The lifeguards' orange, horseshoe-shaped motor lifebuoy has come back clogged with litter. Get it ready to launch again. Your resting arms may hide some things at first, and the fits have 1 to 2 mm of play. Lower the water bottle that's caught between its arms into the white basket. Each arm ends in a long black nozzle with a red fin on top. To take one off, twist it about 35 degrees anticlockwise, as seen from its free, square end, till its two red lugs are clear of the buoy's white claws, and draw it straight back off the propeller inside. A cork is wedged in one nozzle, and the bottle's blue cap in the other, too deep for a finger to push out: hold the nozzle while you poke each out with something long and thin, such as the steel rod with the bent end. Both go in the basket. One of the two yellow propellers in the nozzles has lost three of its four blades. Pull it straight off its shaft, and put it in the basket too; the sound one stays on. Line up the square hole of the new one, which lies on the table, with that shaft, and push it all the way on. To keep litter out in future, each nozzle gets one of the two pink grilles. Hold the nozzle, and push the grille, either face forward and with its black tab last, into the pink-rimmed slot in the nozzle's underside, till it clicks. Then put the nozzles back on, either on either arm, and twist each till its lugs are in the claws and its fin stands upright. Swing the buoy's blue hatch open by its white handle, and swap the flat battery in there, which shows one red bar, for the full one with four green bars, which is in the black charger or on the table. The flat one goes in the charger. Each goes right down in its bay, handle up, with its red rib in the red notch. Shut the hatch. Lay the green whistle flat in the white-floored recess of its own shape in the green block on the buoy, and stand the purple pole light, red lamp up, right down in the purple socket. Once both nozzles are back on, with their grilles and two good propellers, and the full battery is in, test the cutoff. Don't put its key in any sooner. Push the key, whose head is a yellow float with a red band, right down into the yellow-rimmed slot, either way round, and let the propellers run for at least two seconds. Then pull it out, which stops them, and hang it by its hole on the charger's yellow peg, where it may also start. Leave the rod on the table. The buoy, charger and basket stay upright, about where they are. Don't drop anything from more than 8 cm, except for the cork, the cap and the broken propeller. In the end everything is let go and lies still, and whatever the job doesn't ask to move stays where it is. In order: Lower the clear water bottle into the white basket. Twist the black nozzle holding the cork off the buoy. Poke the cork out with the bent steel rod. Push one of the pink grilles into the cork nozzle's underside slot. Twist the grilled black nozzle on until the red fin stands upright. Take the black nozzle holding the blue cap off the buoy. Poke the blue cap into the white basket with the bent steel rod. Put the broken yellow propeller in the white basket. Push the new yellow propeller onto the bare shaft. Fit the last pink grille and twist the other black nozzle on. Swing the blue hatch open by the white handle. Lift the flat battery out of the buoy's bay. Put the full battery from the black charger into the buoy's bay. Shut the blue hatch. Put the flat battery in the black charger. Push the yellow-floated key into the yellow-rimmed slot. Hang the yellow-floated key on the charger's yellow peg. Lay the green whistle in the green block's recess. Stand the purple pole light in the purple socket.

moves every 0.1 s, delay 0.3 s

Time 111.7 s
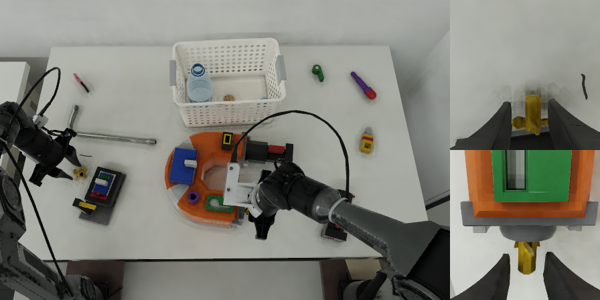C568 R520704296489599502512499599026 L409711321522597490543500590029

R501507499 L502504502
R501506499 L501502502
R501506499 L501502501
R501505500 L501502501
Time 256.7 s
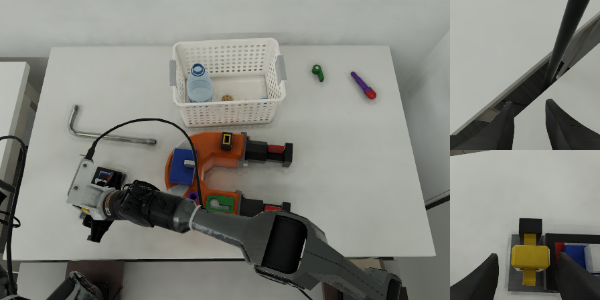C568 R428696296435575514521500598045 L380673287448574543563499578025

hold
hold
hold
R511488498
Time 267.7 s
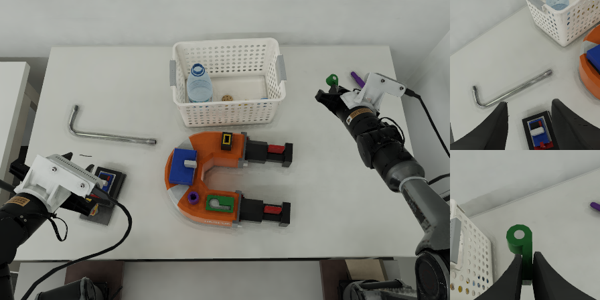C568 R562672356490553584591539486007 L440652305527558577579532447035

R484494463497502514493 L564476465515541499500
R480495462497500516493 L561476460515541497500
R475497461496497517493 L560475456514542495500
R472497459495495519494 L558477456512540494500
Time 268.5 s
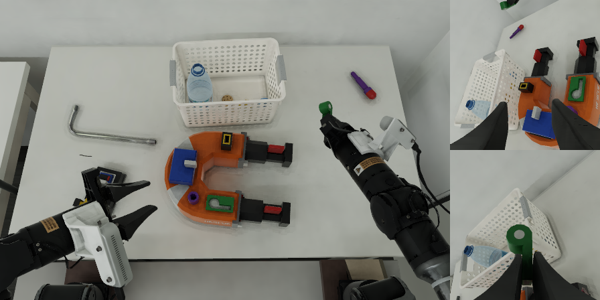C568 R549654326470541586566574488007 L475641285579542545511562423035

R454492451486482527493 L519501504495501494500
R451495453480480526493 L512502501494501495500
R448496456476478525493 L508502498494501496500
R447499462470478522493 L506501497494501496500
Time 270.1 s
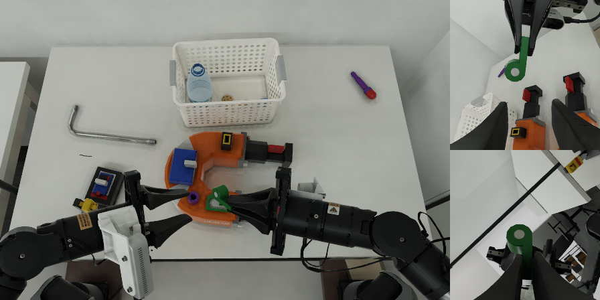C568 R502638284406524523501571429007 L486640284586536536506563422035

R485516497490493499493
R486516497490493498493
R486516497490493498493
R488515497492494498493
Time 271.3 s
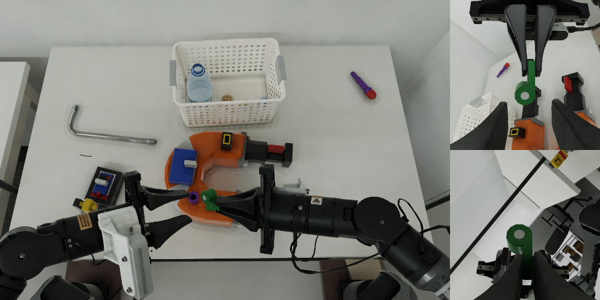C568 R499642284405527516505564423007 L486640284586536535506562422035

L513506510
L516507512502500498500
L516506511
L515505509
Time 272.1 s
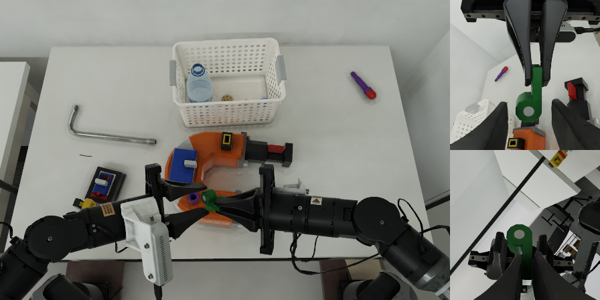C568 R498642283405527516505563423007 L494644288587536534506561421035

L500498499
L500498498
L499498498
L499498499
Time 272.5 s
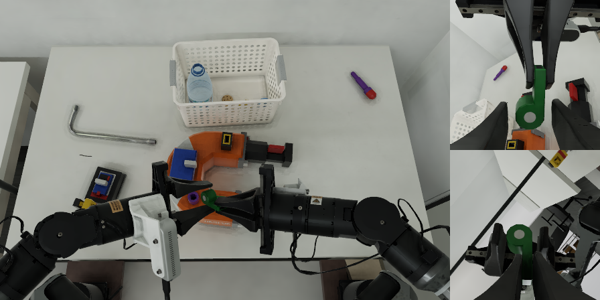C568 R498642283405527516505563423007 L495645289587536534506560421035

hold
hold
hold
hold
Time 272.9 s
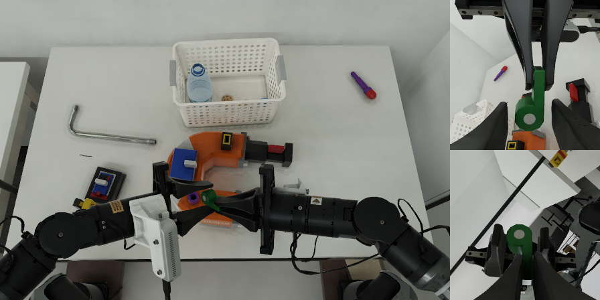C568 R498642283405527516505563423007 L495645289587536534506561421035

hold
hold
hold
hold
L500500500500500500473
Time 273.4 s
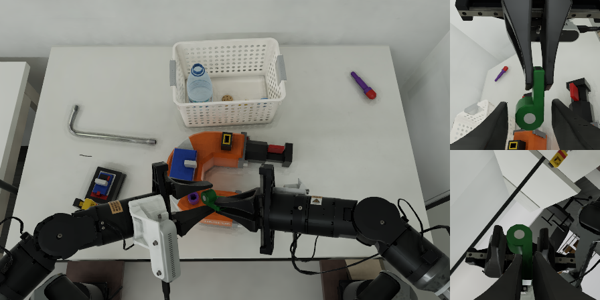C568 R498642283405527516505563423007 L495645289587536534506562422035

L500500500500500500473
L500500500500500500486
L500500500500500500488
L500500500500500500488
L500500500500500500488
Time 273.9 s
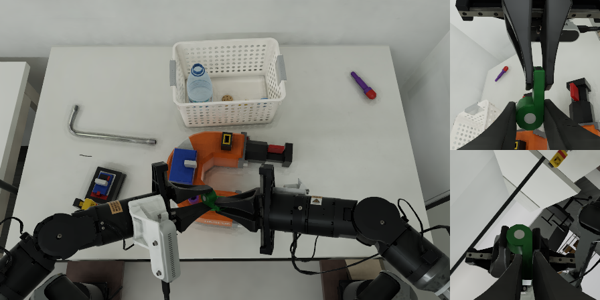C568 R498642283405527516505563423007 L495645289587536534506562422021

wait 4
R500500500500500500515
R500500500500500500515
R500500500500500500511
hold
hold
hold
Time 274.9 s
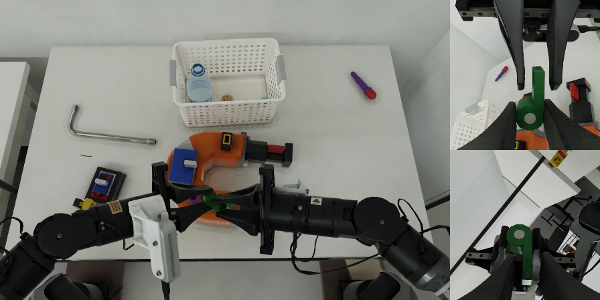C568 R498642283405527516505563423021 L495645289587536534505562422021

R507498499
R513496498
R527495498499501500518
R537495499499503499518
R543509520493513497509
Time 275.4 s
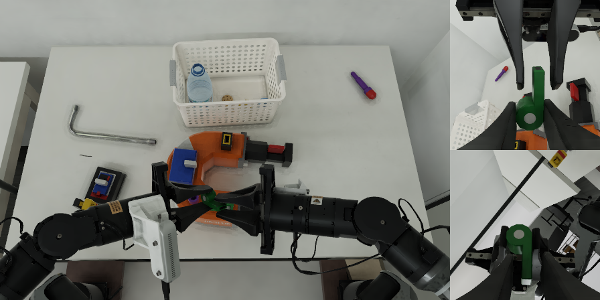C568 R500641283405528516505563423021 L495645289587536534505562422021

R545523540488522495500
R546534556482527495500 L500499500
R546537562480529495500 L499498499
R545539562478528497500
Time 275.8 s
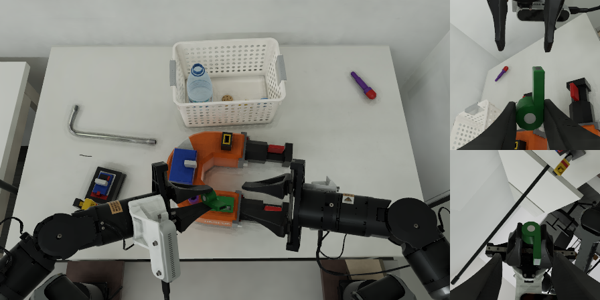C568 R513641289408531526498561421039 L495645289587536534505562422021

R546541563476527498500
R548539564477526499500
R550536564478525499500
R552537562479523499500
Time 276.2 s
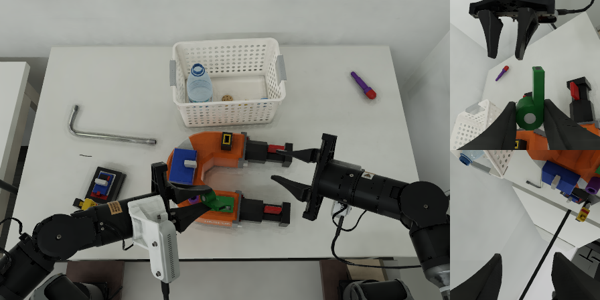C568 R527652309422544545475544414039 L494645289587536534505562422021

R553536559481522499500
R554536556482521500500
R554536553483520500500
R554535549486519500500 L494497498
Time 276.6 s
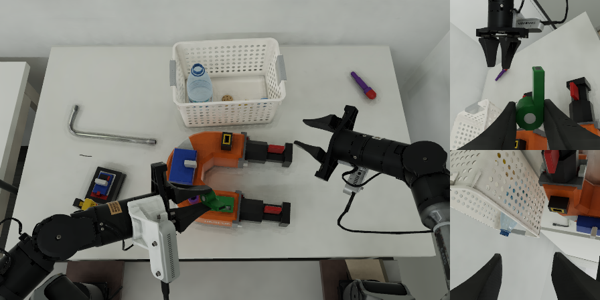C568 R543664331436558551453524415039 L494645289587536534506562422021

R554533546488517499500 L488495495
R552529541490516499500 L490509499494499509490
R549526537491515499500 L496525505487498519490
R545522531493513498500 L502541512481495527490
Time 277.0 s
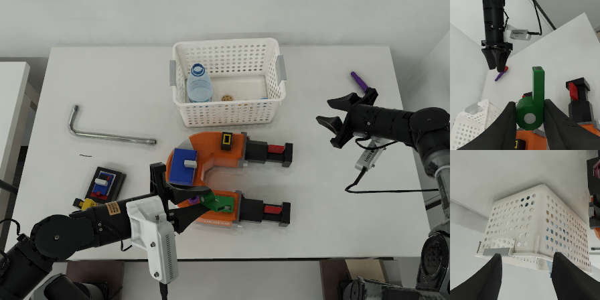C568 R559677349447567551437509423039 L493644288587536535506562422021

R542518528495512498500 L506552517478494532490
R541515525496511498500 L507557519477492535490
R541514524497511497500 L507557520477492535490
R542513523498511497500 L507555519478493535490
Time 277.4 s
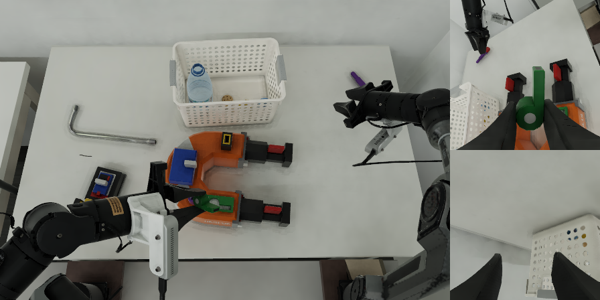C568 R573688362455573551426502432039 L492652289574561528494547412021

R542511522499511497500 L506554518479494535490
R543510521499511496500 L504549515482495532490
R543508521500511496500 L501544512485496528490
R540504518500510496500 L498536506491498519490
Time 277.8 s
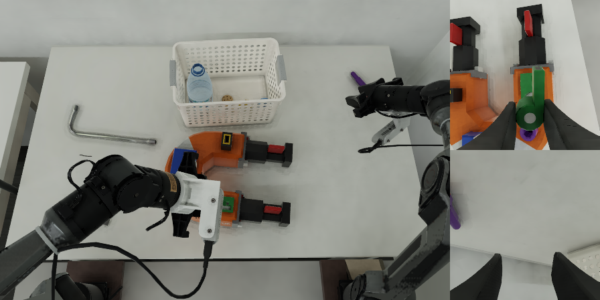C568 R585697371461577551420499441039 L495671296540591509489515402021

R536501516501509496500 L495530502496500511490
R528494511502507496500 L494520499500501505490
R522489507503505496500 L494513499502502503490
R515484503503503496500 L494507499502502502490
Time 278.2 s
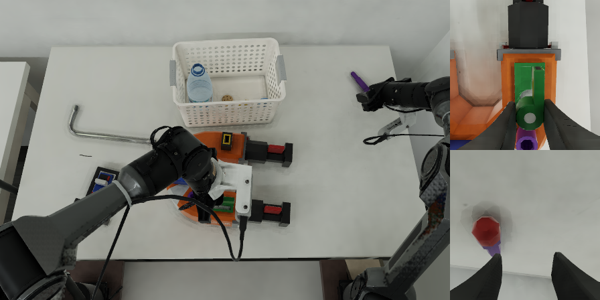C568 R595706377467579551414497448039 L497685299518598495493497400021

R511481501503502496500 L494503498502502502490
R510479500503502496500 L493501498502503502490
R509479500504502497500 L493501498502503502490
R508479500504502497500 L493501498502502502490
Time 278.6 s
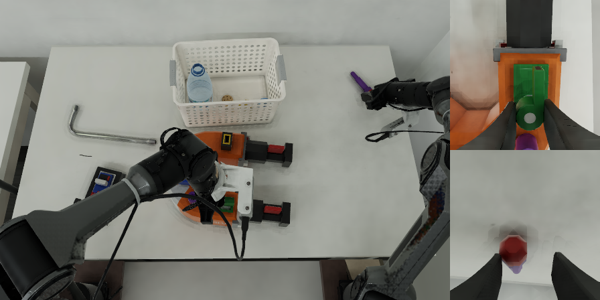C568 R599709379469580551413497451039 L497688299518598495493496400021

R508479500504501497500 L493501498502502502490
R507480500504501497500 L495500498502502501490
R505485500503501498500 L497498499
R502493499 L498497500
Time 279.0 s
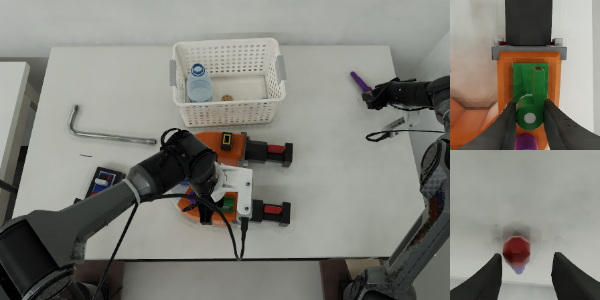C568 R600707379470580552413498452039 L496689299516599495493496400021

L499498500
R500502499
R500501499
hold
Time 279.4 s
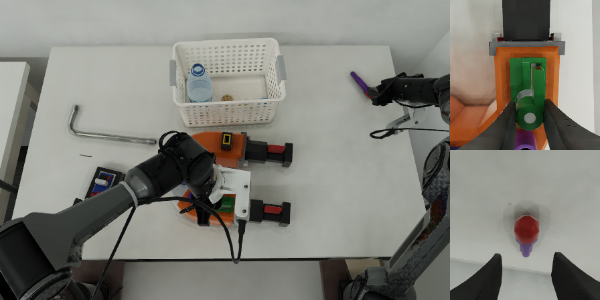C568 R601703379472579554412501452039 L495688299516599496492498400021

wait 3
L500503500
L500506500
L500505500
L501506501500500501490
L501508500
L500508500
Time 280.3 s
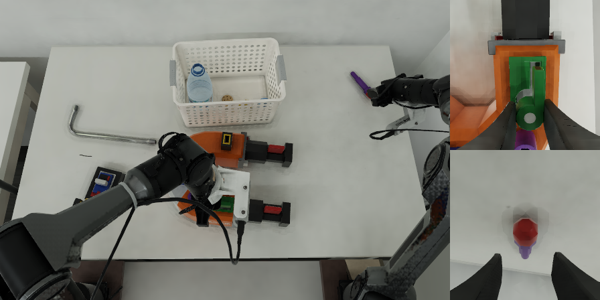C568 R601704379472579554412501452039 L495689298516599497491498400021

L500507500
L500505500
L500504500
L500504500
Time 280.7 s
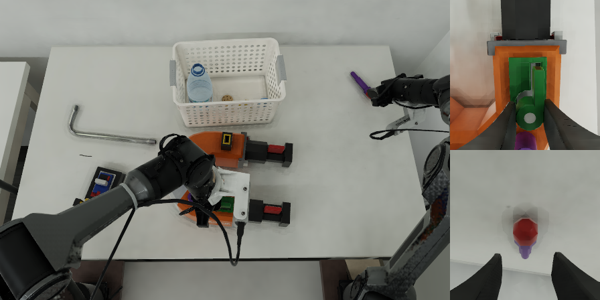C568 R601704379472579554412501452039 L495690298516599497491499400021

L500507501
L501510501
L500508500
L500508500
L500508500
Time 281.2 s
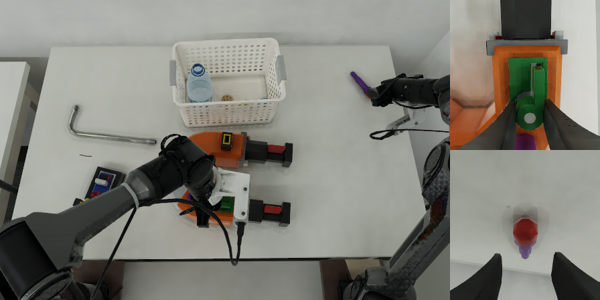C568 R601704379472579554412501452039 L495691299516599497491498400021

L501507500
L500505500
L500500500
hold
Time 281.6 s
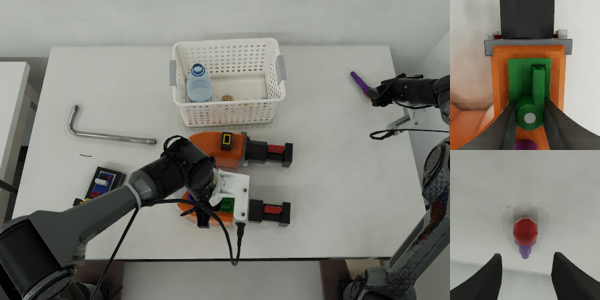C568 R601704379472579554412501452039 L495693299515599497491498400021

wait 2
R499505503 L500501500500500500514
R499509505499499499500 L500500500500500500513
R497515509 L498490500500500500509
R494520513 L496479500
R492520514 L495474500
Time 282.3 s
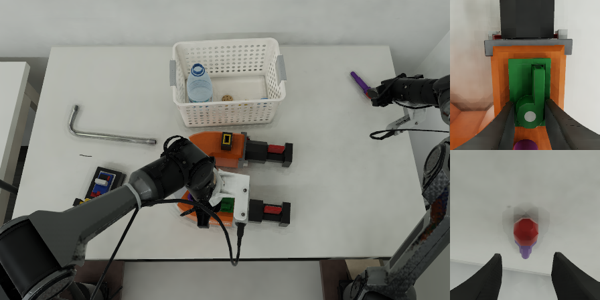C568 R601704379472579554412502452039 L495693299515599497491498400032

R491518514 L494472500
R492512511 L495480500
R493508510 L496488500
R496504507 L496493501
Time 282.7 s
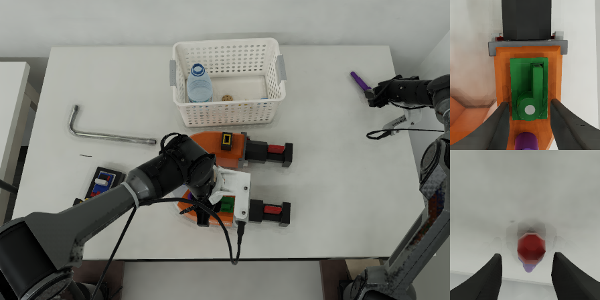C568 R600710382472580553412502452039 L495688299516599497490499401033

R496502506 L497494501
R496501506 L498495501
R496501505 L499497501
R496501505
